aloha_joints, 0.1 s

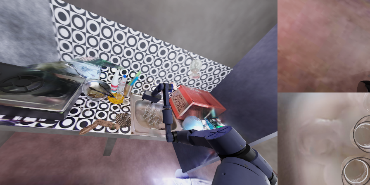R joints -48 58 118 -103 17 106 20, 608 -683 116, 30 -27 -91, -69 -72 -1, 82. L joints 74 89 -78 -82 10 46 -18, 389 426 -244, 42 1 -91, 1 -100 0, 82. Base. Head -41 44. Camera 243 -38 686, 51 -64 -58, -58 -75 32
[1.284, 1.557, -1.354, -1.436, 0.172, 0.809, -0.307, 1.00, -0.832, 1.020, 2.052, -1.805, 0.288, 1.852, 0.343, 1.00, 0.000, 0.000, 0.000, -0.719, 0.759]

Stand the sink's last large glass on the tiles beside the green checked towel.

[1.284, 1.557, -1.354, -1.436, 0.172, 0.809, -0.307, 1.00, -0.857, 0.994, 2.120, -1.724, 0.269, 1.798, 0.365, 1.00, 0.000, 0.000, 0.000, -0.718, 0.759]
